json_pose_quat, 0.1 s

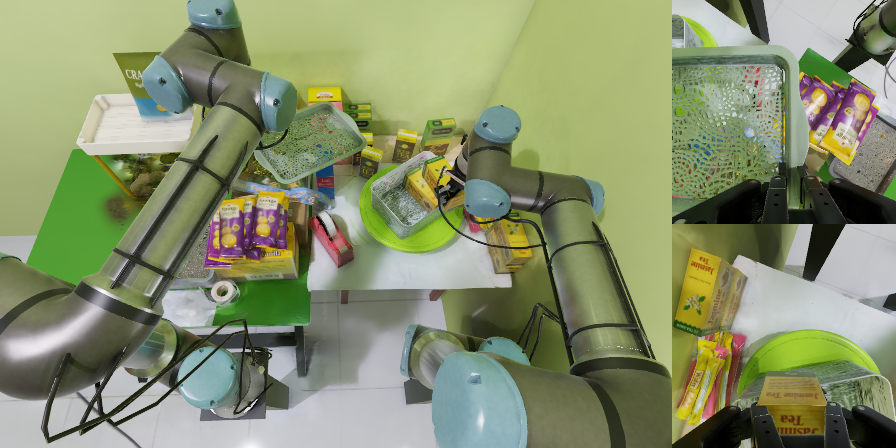R 408 -272 232, 13 -3 -99, -35 93 -7, 46. L 473 213 382, 0 -1 -100, -54 84 0, 13. Camera -83 43 1013, 48 -1 -88, -3 -100 -1
{"right": {"position": [0.408, -0.272, 0.232], "rotation": [0.060, -0.180, 0.982, -0.027], "gripper": 0.046}, "left": {"position": [0.473, 0.213, 0.382], "rotation": [0.001, 0.284, -0.959, 0.003], "gripper": 0.013}}

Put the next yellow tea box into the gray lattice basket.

{"right": {"position": [0.428, -0.199, 0.226], "rotation": [0.049, -0.297, 0.953, -0.001]}, "left": {"gripper": 0.000}}
